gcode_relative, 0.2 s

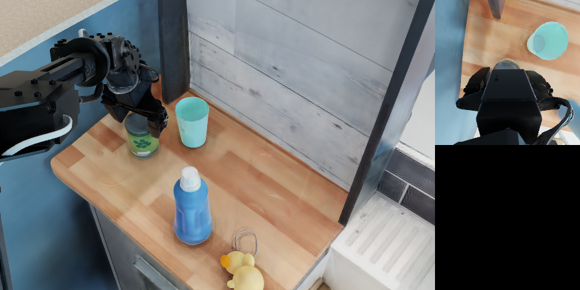R 337 221 65, 20 5 -98, 22 -97 0, 51. Camera 30 -177 610, 49 41 -77, 64 -77 0

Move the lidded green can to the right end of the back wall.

G91 G1 X1.1 Y0.9 Z-10.0 A0.4 B-1.1 C0.5 S51.0
